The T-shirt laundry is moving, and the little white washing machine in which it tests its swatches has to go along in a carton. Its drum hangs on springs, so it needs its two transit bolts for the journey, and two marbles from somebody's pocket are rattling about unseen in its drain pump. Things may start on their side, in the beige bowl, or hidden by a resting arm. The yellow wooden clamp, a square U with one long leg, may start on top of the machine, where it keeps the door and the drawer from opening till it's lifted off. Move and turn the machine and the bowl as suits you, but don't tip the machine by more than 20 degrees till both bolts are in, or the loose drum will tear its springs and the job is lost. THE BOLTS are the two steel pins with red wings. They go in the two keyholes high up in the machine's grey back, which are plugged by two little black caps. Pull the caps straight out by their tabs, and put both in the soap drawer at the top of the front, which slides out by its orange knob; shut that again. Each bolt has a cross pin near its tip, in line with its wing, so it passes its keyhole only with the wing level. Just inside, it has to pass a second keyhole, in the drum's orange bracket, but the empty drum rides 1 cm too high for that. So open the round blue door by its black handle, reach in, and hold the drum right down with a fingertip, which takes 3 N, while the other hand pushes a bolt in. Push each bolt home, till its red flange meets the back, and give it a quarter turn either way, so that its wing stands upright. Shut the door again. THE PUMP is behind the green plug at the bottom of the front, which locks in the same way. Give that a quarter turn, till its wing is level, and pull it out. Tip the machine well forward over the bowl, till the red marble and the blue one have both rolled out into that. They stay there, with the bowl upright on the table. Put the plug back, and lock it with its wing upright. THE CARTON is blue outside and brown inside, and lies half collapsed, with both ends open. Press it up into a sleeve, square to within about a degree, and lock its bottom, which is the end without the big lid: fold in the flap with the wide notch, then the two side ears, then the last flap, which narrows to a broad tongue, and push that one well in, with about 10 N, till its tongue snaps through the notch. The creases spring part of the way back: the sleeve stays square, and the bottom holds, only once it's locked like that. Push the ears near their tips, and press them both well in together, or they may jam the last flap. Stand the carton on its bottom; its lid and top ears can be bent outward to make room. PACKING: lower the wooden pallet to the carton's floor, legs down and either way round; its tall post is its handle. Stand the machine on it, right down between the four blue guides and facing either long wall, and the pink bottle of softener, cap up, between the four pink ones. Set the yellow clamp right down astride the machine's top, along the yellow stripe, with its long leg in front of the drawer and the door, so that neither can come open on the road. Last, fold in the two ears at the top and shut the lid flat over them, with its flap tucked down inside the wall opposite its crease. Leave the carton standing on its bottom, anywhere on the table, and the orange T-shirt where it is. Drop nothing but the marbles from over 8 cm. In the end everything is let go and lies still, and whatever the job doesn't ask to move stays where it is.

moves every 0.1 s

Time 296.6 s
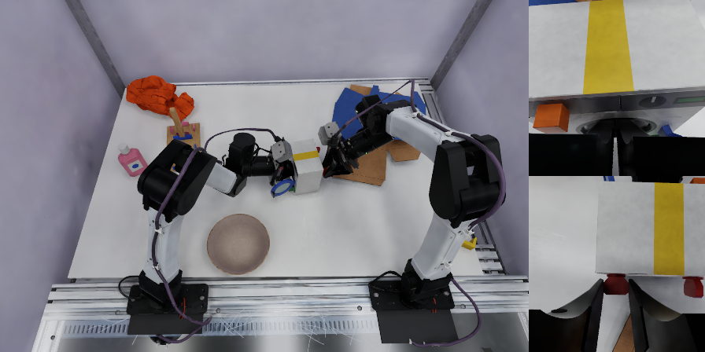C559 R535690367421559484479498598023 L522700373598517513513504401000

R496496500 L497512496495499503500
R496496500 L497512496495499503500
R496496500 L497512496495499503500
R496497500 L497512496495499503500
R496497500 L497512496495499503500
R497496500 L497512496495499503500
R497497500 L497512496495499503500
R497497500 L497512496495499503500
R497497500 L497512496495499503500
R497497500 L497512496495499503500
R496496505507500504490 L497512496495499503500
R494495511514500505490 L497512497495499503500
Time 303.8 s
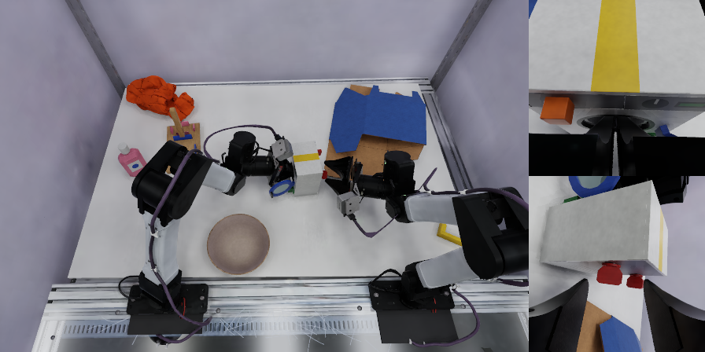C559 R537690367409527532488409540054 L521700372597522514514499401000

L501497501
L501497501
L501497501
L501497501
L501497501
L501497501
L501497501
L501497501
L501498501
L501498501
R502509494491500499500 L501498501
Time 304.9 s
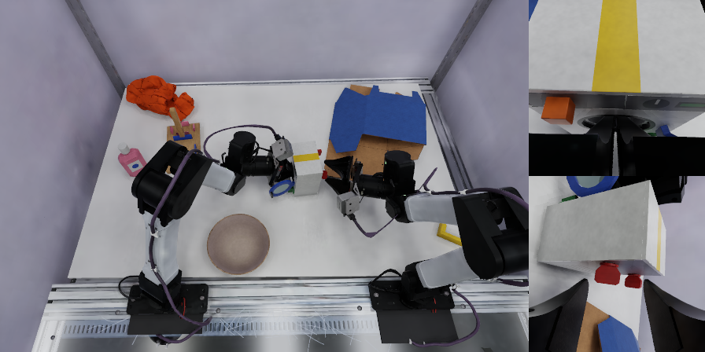C559 R537689367409526532488409540054 L521700372597522514515499401000

R504517490484500497500 L501497501
R504517489480500497500 L501498501
R504513489480500497500 L501498501
R503508489482500497500 L501498501
R502505489483500497500 L501498501
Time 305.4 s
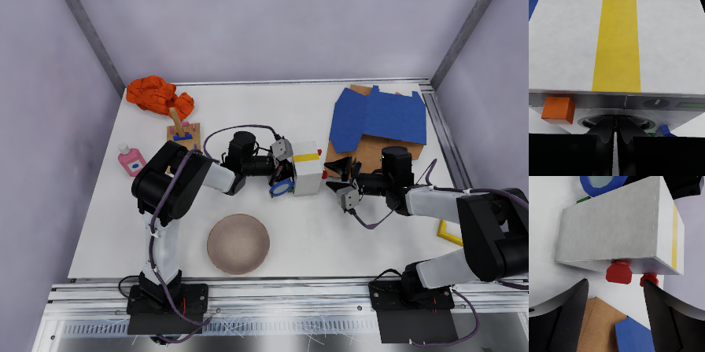C559 R538692366410534528485417553054 L521700372597522514515499401000

R502504489483500498500 L501498501
R502505489482500497500 L500498501
R502505489482500497500 L500498500
R502504488481500497500
R502505488481500497500
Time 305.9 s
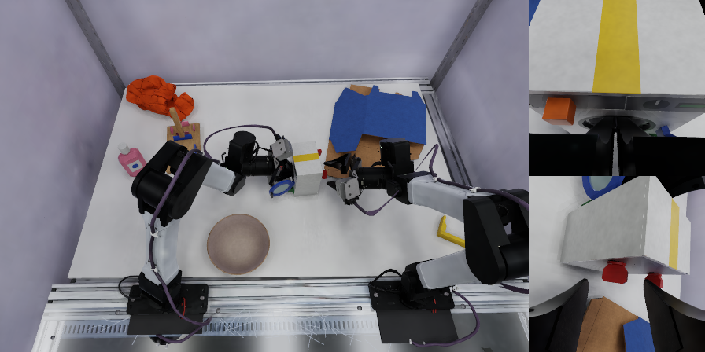C559 R538691366411540522483426565054 L521700372597521514515500401000

R503506487480500497500
R502506487479500497500
R502508486478501497500
R503509485477501496500
R503510484476501496500
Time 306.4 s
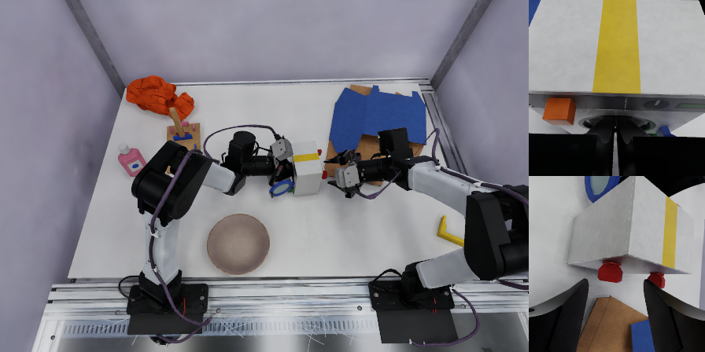C559 R538690366413546516480437575054 L521700372597521514515500401000

R503509485475501496500
R503508485474501496500
R503508483474501496500
R502507482473501496500
R502507481473501496500
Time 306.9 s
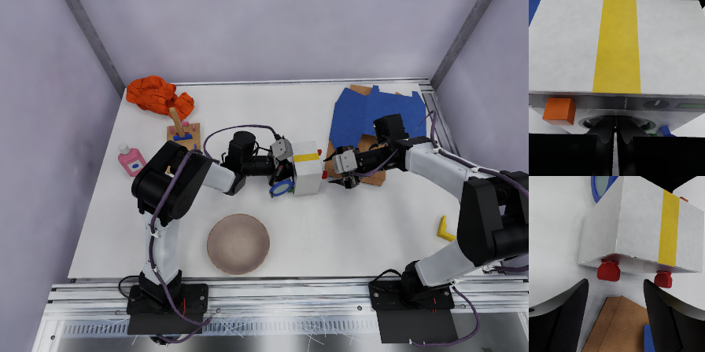C559 R538689366415552507478453585054 L521700372597521514515500401000

R503507482472501496500
R503506481472501496500
R503505481472501496500
R503503480472501496500
R503503480472501496500
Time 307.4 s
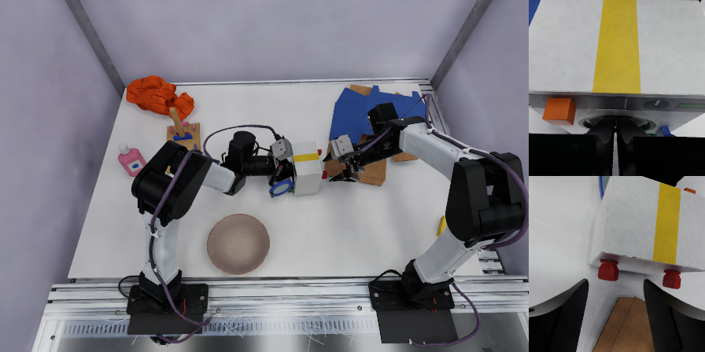C559 R538689367417556496477472593054 L521700372597521514515500401000

R503502480471502496500
R502501479471502496500
R503500478470502495500
R503499479470501495500
R502500484472502496500
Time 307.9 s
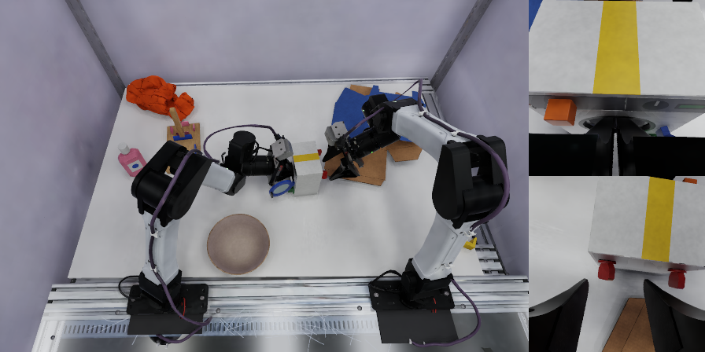C559 R538689368420557484477493597054 L521699372597521514515500401000

R501500487474502496500
R501501489480502497500
R500500491485501498500
R501500491489501499500
R501499490491501499500
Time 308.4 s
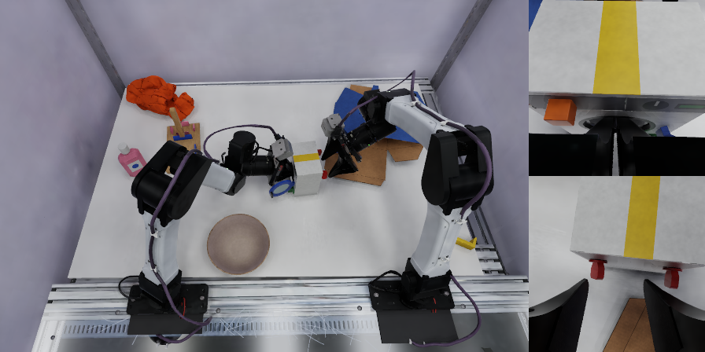C559 R538689370421557479477503597054 L521699372597521514515500401000

R498500488491501499500
R495499486491501499500
R493499486491502499500
R493499487492502500500
R494500487492501500500
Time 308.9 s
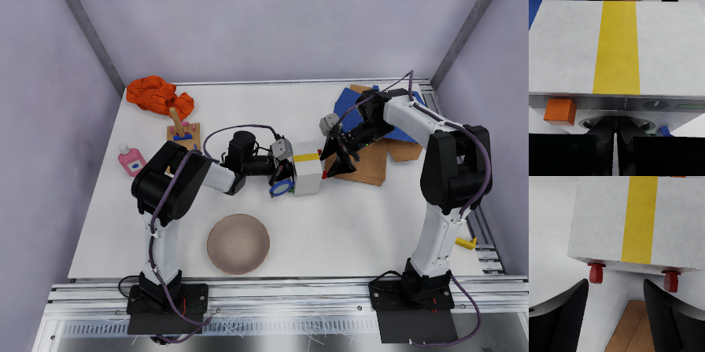C559 R536689370421557479478505597054 L521699372597521514514500401000

R497499487492501500500
R499499486492501500500
R499499487492501500500
R499499486492501500500
R499499487493501500500
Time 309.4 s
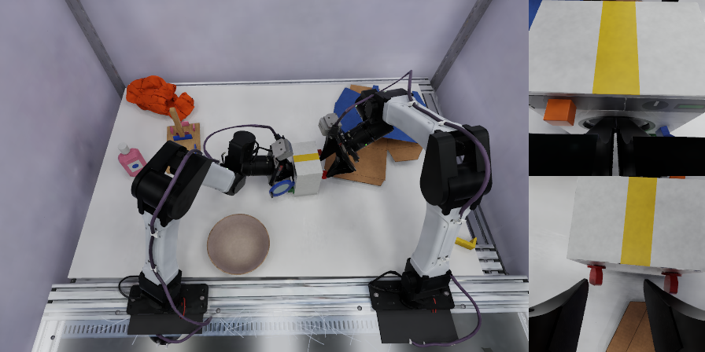C559 R536689370421557479478506597054 L521699372597521514514500401000

R499499488493500500500
R499499490495500500500
R499498493497500501500
R499499497
R499498499
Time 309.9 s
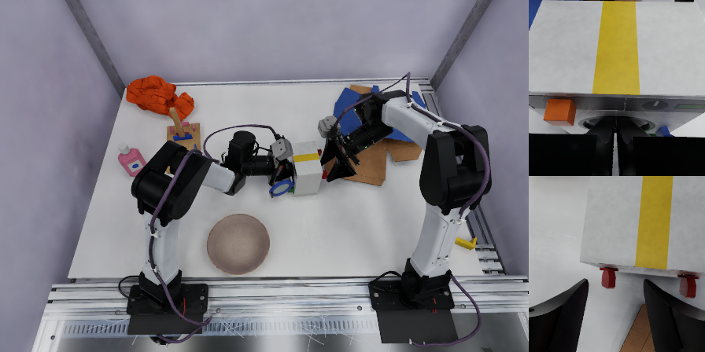C559 R536690367421557476479512597054 L521699372597521514514500401000

R499497501
R499497501
R499498502
R500498502
R500499502
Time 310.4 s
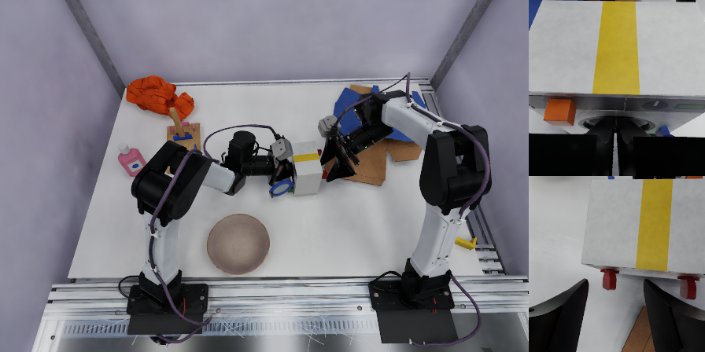C559 R536689366421556475479512597054 L521699372597521514514500401000

R500499502
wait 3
R498499508507504500493
R496498514513508501493
R496498514513508501495
R496496511513507500492
R496497508511506499493
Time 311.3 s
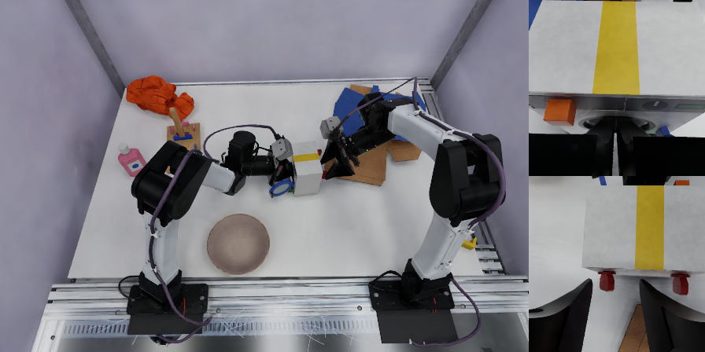C559 R535688367418556486485503599044 L521699372597521514514500401000

R498503501507505498495
R500503500504503497500
R502504502503502497500
R503506500501501496500
R504507496499500496500
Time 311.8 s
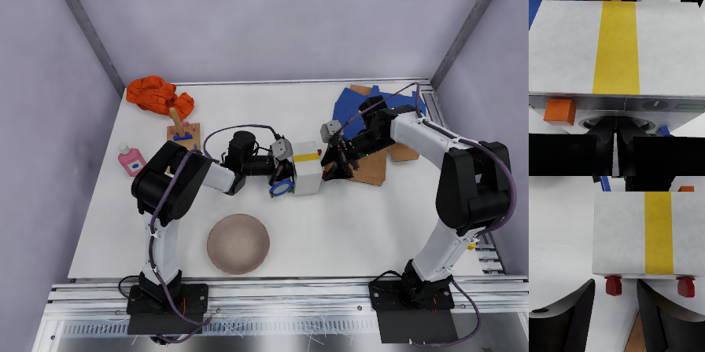C559 R535688365418556489487500599041 L521699372597521514514500401000

R504506497500500496500
R503505498500500496500
R503505500501500496500
R503505500501500496500
R503505500501500496500
R503505500501500496500
R503504500501500496487
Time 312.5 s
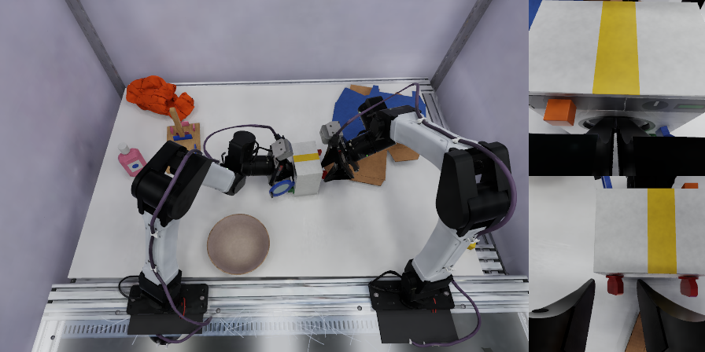C559 R535688365419557489486500599039 L521699372597521514514500401000

R502503500501500497487
R502502500500501498491
hold
hold
hold
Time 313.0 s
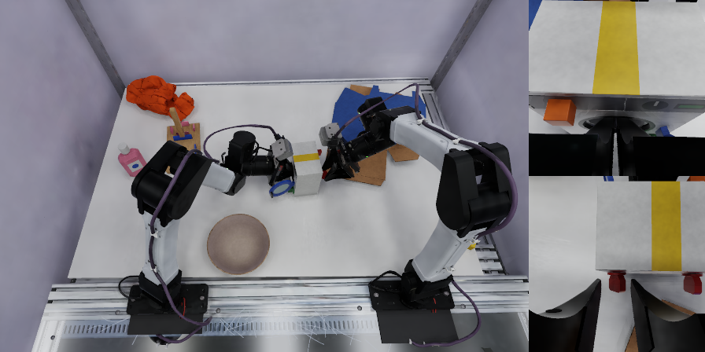C559 R536689364420559489487500599028 L521699372597521514514500401000

R499500500499500501489
R499499500500500501489
R499500500500500501492
R499500500
hold
hold
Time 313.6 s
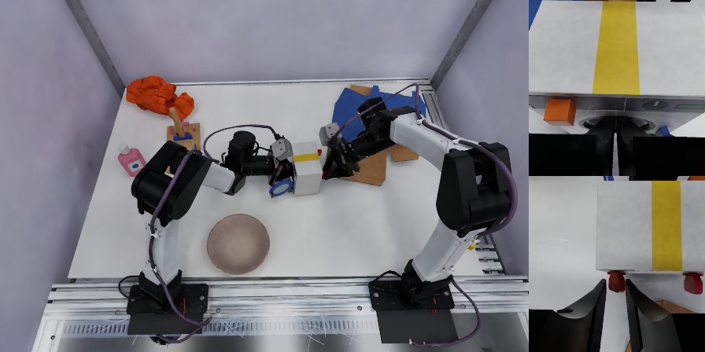C559 R536689364420559489487501599018 L521699372597521514514500401000

R499499501500500501483
R499499501500500501483
R500499500500500500490
hold
hold
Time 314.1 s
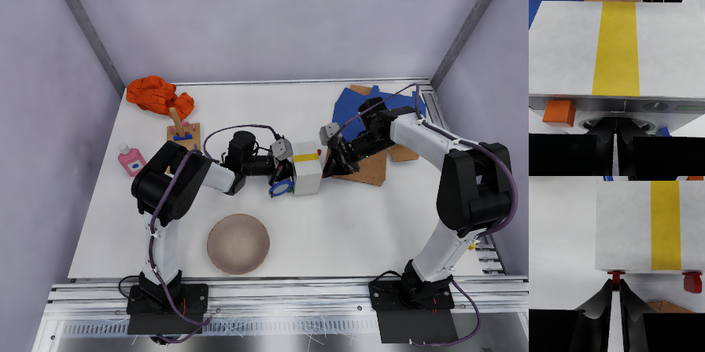C559 R536689364420559489487501599006 L521699372597521514514500401000

hold
R500500500500500500495
R500500500500500500495
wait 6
L492497494499504501500
L484494487498509501500
L471490487498506501500
L460488493498502501500
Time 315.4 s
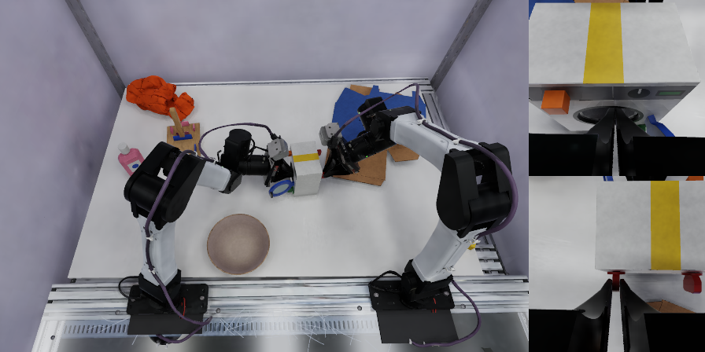C559 R536689364420559489487501599006 L517697369597521510510499401000

L462478493497494501500
L471469491496489501500
L478461479499484501500
L479457474501479502500
L479471469500478502500
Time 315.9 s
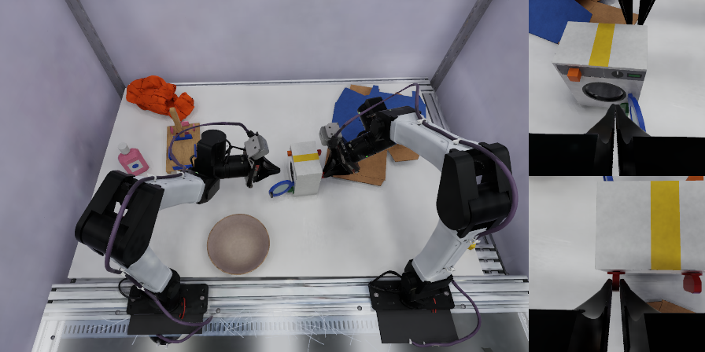C559 R536689364420559489487501599006 L505680362595519524524503403000

L480486468498479502500
L479501469496480502500
L479522475493477504500
L481529481493476505500
L486527494494479504500
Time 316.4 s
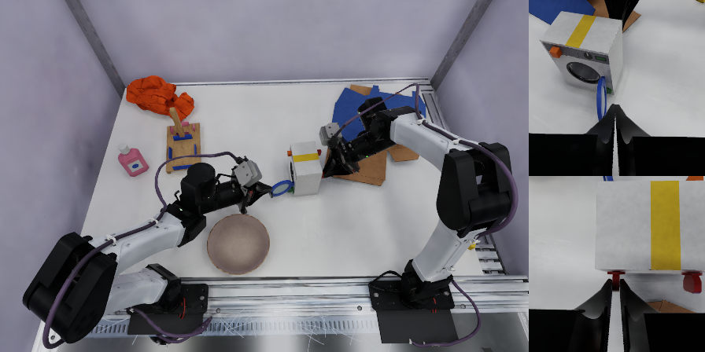C559 R536689364420559489487501599006 L500679346589520541541504409000

L495526507494484505500
L502521516495488504500
L507520517495492504500
L509517515496494503500
L510508515499495502500
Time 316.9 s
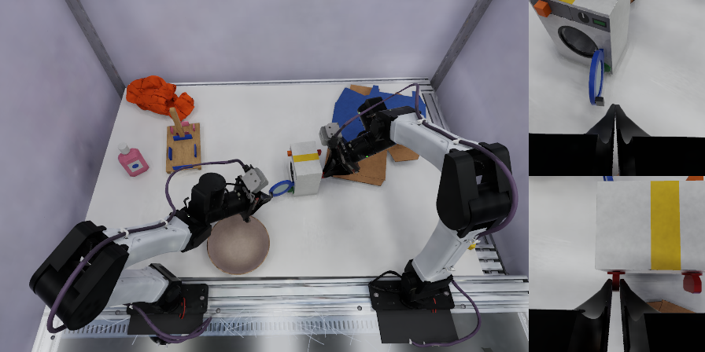C559 R536689364420559489487501599006 L500689346584530546548499412000

L511500516501496500500
L511497517501496500500
L510499516501496500500
L510501515500496500500
L510502513500497500500
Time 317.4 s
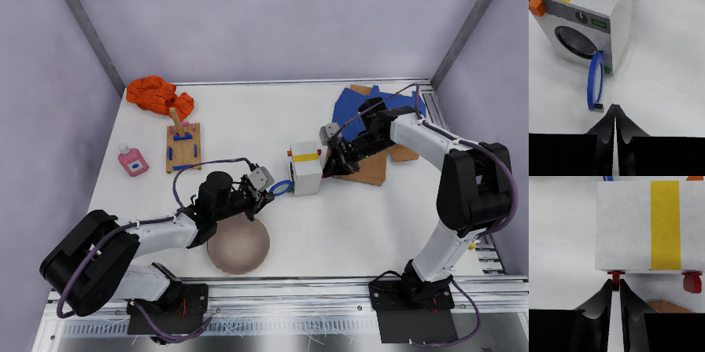C559 R536689364420559489487501599006 L503691348583532546549499413000

L508500513500497500500
L506497513501497499500
L505495512502497499500
L505496511502497499500
L505496511501497499500
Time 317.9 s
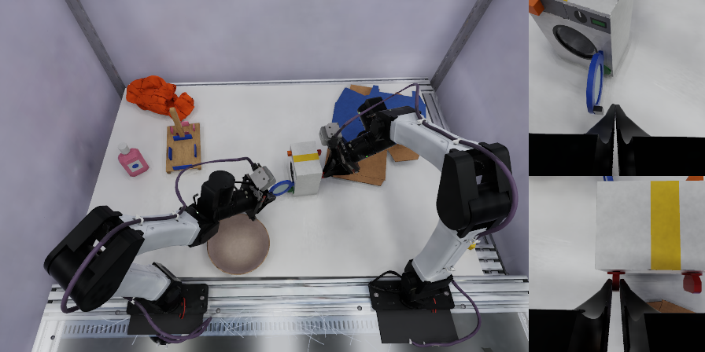C559 R536689364420559489487501599006 L503692348582533546549499413000

L505496511501497499500
L504497509501497499500
L502497506
L501498503
hold
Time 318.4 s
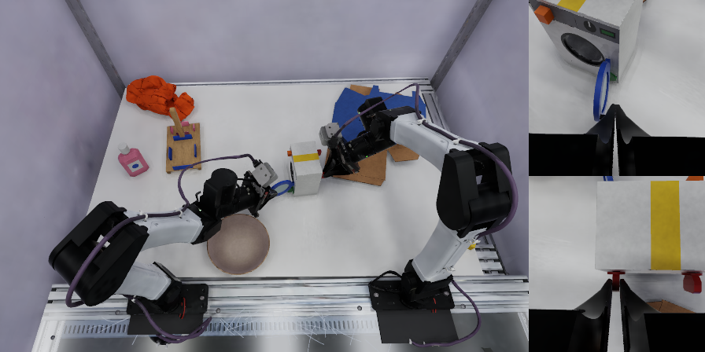C559 R536689364420559489487501599006 L504691351581531549552500414000

hold
hold
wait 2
L498501506500508500500
L495502512500515499500
L495504518500521500500
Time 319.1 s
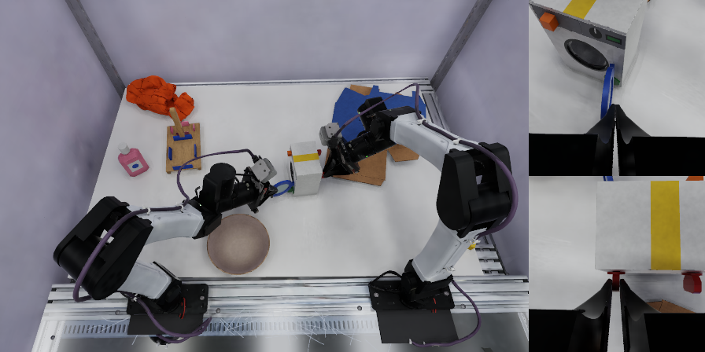C559 R536689364420559489487501599006 L504690355584530545548498412000

L494507518499525501500
L502509515498528502500
L506510513497527502500
L512510514496524502500
L514510512496521502500
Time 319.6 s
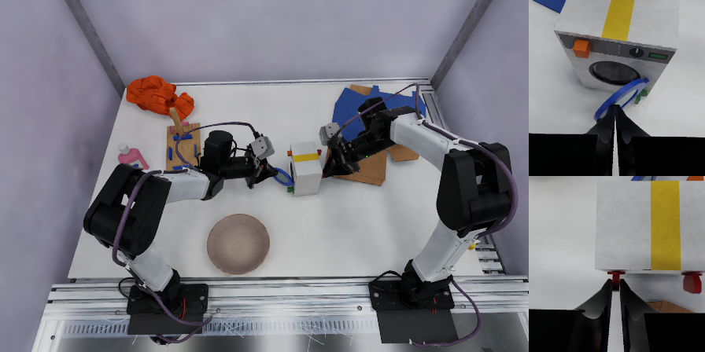C559 R536689364420559489487501599006 L506691368592531525527498404000

L510509505496516502500
L509508502497512502500
L507507500497509501500
L508505502498508501500
L509504502498508500500
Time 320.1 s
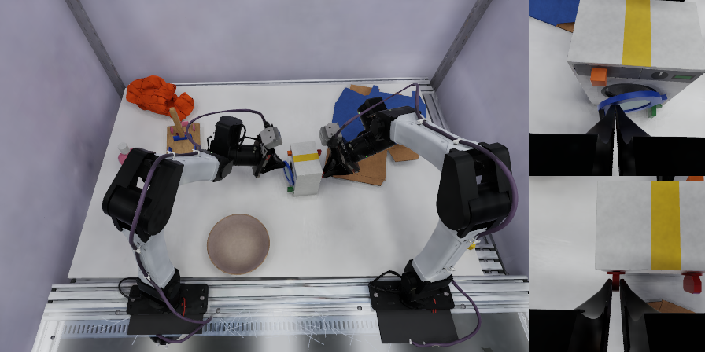C559 R536689364420559489487501599006 L510692374593532516518499402000

L507503499498507500500
L504503495498506500500
L503503493498505500500
L504503493498505500500
L507502495499505500500
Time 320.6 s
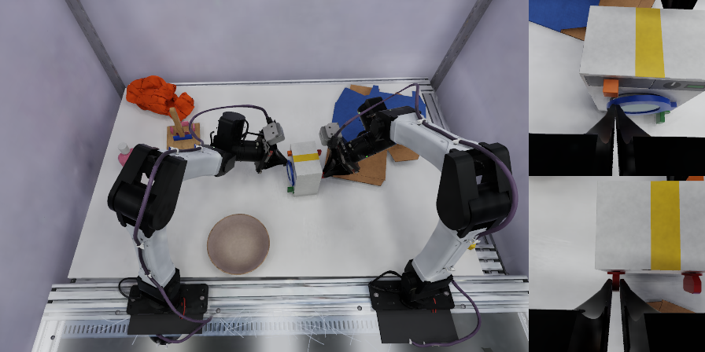C559 R536689364420559489487501599006 L512691377594532515516499401000

L508501496500505500500
L507501495499505500500
L504502494499505500500
L503503493499505500500
L502503492499505500500
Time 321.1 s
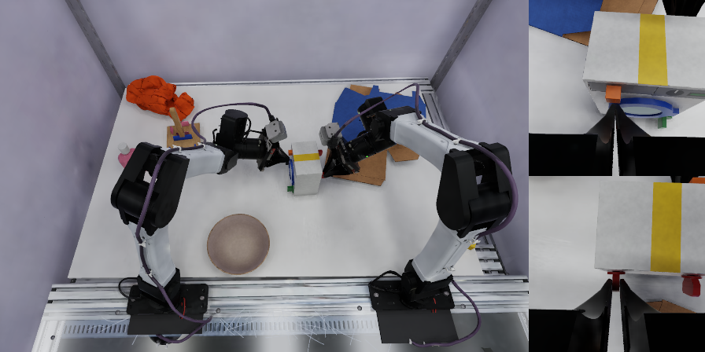C559 R536689364420559489487501599006 L513691378594531515516500401000

L502503491499505500500
L502503491499505500500
L502503491499505500500
L502503492499504500500
L502503492498504500500
L502502492498503499500
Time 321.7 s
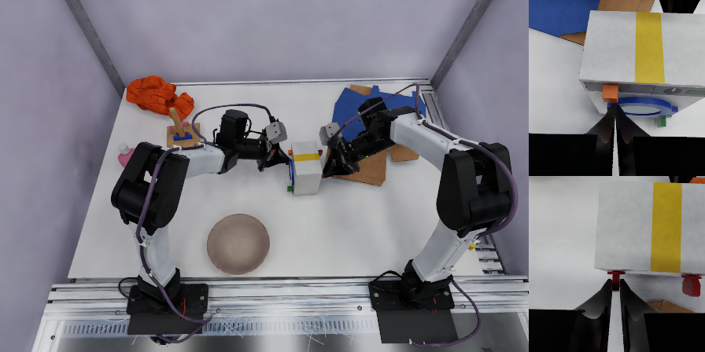C559 R536689364420559489487501599006 L513691377594532513513501401000

L502502494498502499500
L501500496
L501500496
L501500496
L501500496
L501501497
L501501497
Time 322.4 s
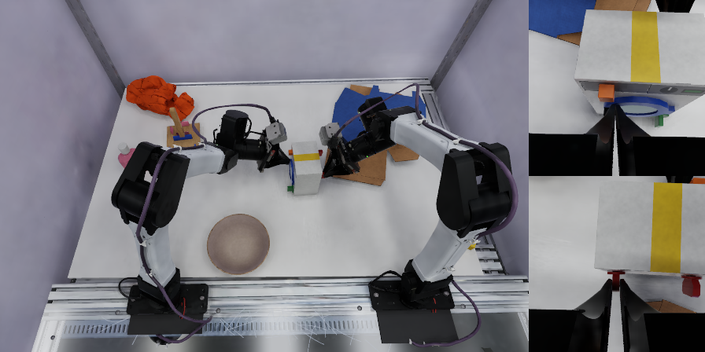C559 R536689364420559489487501599006 L514691377594531512512500401000

L501501497
L501501497
L501501498
hold
hold
hold
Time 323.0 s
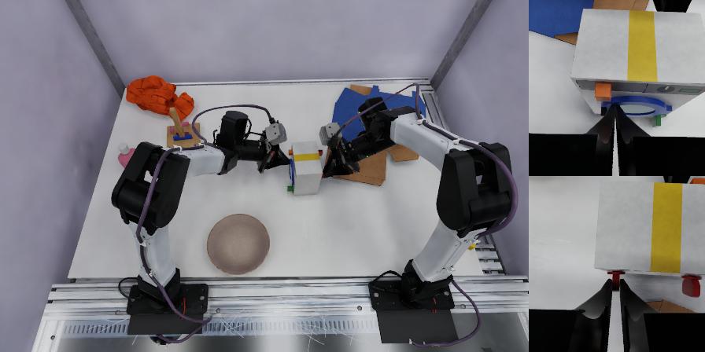C559 R536689364420559489487501599006 L514691376595531511512499401000

R500500500500500500515 L488502491497500504500
R500500500500500500515 L476505483494500507500
R499500500500500500513 L464507475492501510500
L464501483495499509500
R500500500500500500518 L463489483499496511500
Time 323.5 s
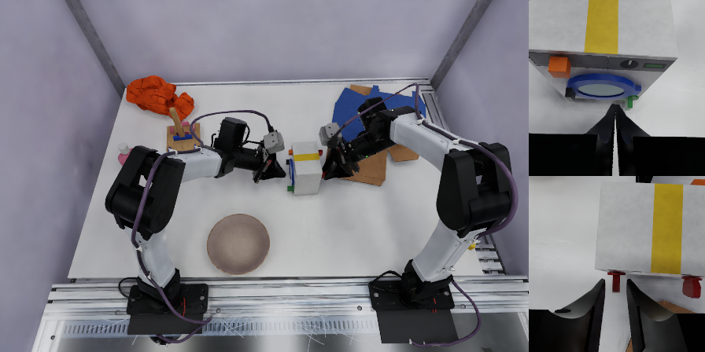C559 R535689364420559489487501599022 L510694367593537503507489401000

R500500501500500500519 L461484482500493514500
R501500501500500500514 L457482475499490518500
R502499499 L460476478502490518530
R504498498499499500500 L463474479504490517530
R504498497 L468482484503492514526
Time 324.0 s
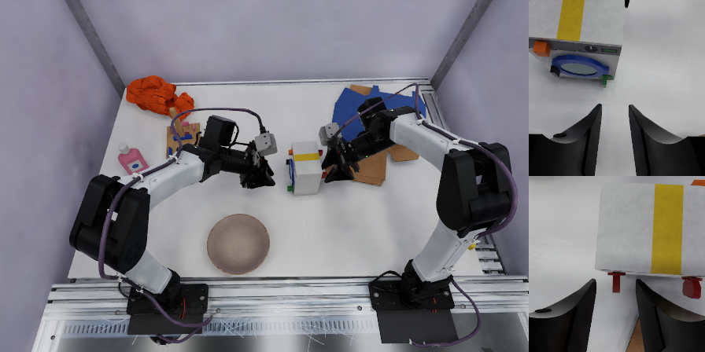C559 R535689364420559489487501599038 L502682357589545507512491401029

R509489497498500500500 L478489496506494509500
R513481497497501499500 L486493509508495505500
R513469502497508497500 L488499513507495504500
R512460507498515495500 L488500514507495504500
R506458506502518494500 L488501513507495505500
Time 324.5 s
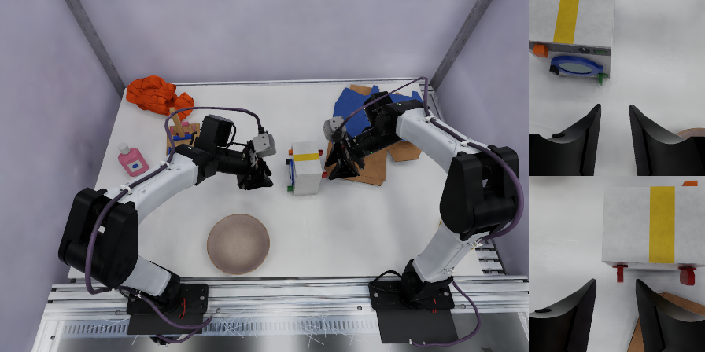C559 R538682363421560491492504600038 L501679355588546508513494401029

R501460506504519493500 L488501513506495505500
R498470508503522491500 L488501512506495505500
R495481509501525490500 L487501513506495505500
R495492510498528489500 L488501511505495504500
R497497511497531488500 L491499508504496503500
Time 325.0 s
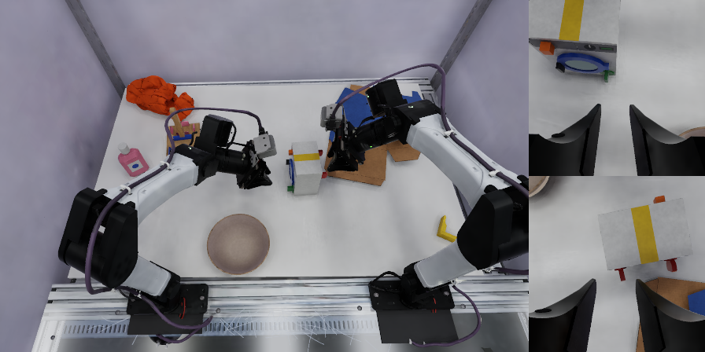C559 R535671363427567510515501599038 L500680357587548512514498401029

R498499513497532488500 L493498505502497502500
R498499515498533489500 L495499502
R498500515498534489500 L497500500
R499500516498534490500
R498499516498534490500
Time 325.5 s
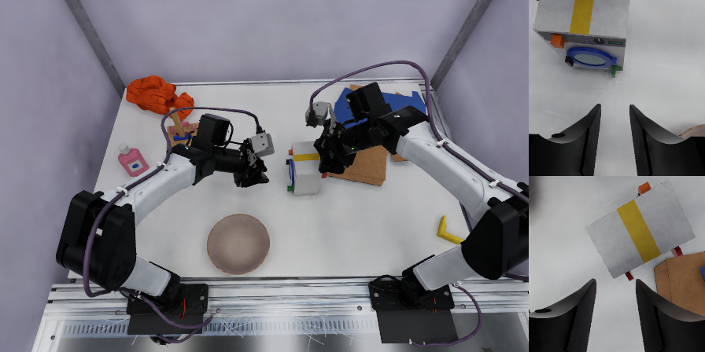C559 R532673362443578525544504590038 L498680358586549515517500401029

R498496518499534491500
R497493520500534492507
R496495520499534492508
R498499517496534491526 L502499500
R498501515495534491522
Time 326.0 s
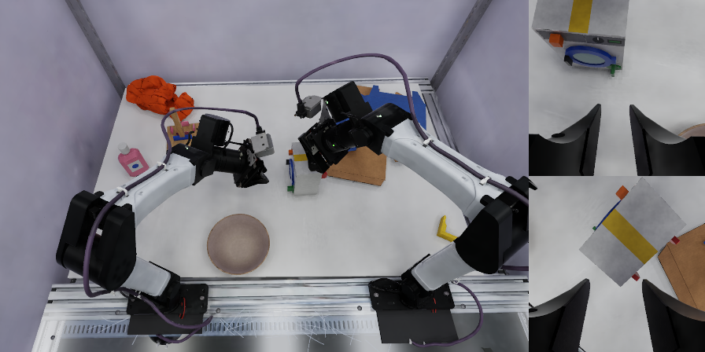C559 R528671364460584536570503571059 L498680358586550514517500401029

R499502513494534491533
R500502512494534492519
R501502511494533492513
R501503510494533492500
R501505509494533492500
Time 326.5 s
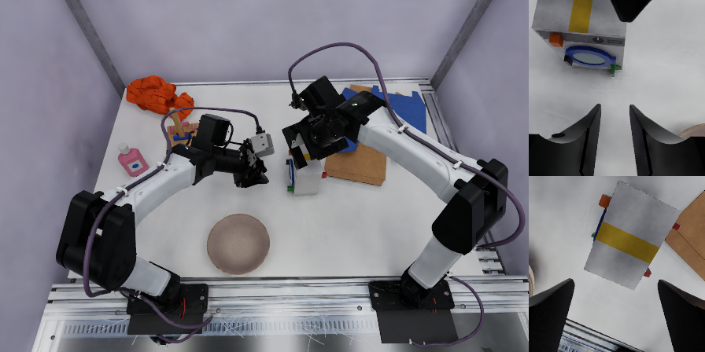C559 R524672366478591536589503545084 L498680358586550514517500401029

R502507507494532493500
R504506507496525494500
R507507506497521494500
R507507507498519494500
R505508508499518495500
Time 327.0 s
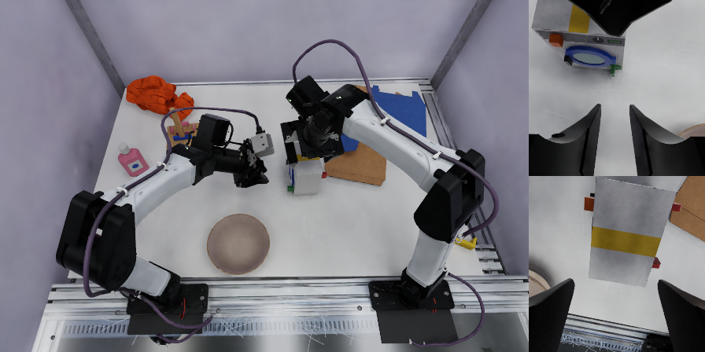C559 R524675366490594531598503522084 L498680358586550514517500401029

R504509508499517495500
R504507508500513495500
R504503508502510496500
R504500509503507496500
R504499509504505496500
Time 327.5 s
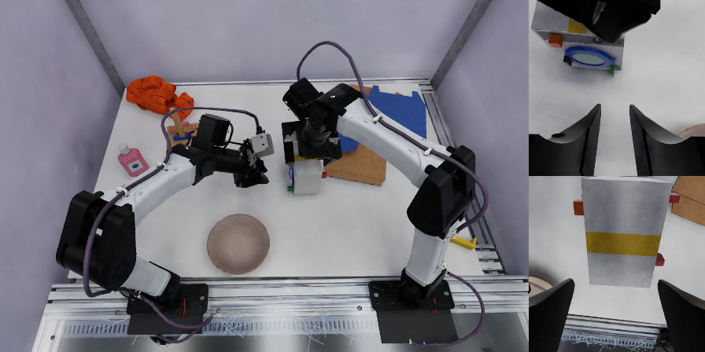C559 R523677365494596528599502512084 L498680357586549514516499401029

R504499509504504496500
R504499510504503496500
R503500509504503496500
R503501506503502497500
R503502503
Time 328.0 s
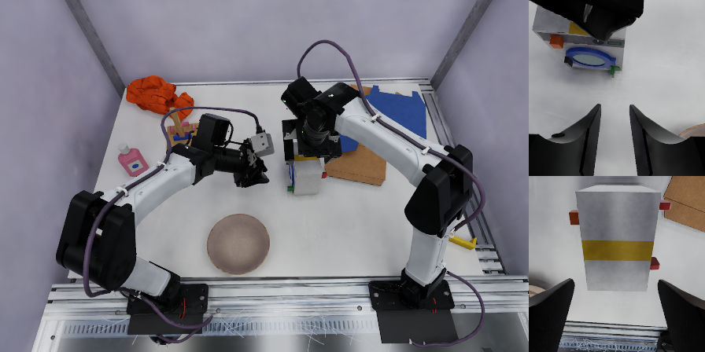C559 R524677368498595532600499509084 L498679358586549514516500401029

hold
hold
hold
hold
R495508504502500503500
R491514508504500504500
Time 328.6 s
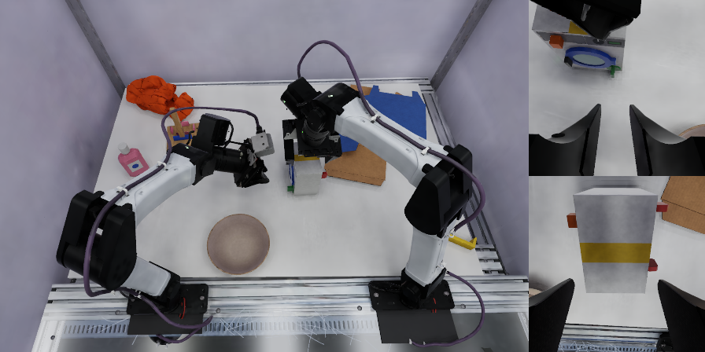C559 R524678368499594533600498508084 L498679358586549514517499401029

R489517511505500506500
R489511511505500506500
R493507507504500505500
R496505502502500503500
R500506498
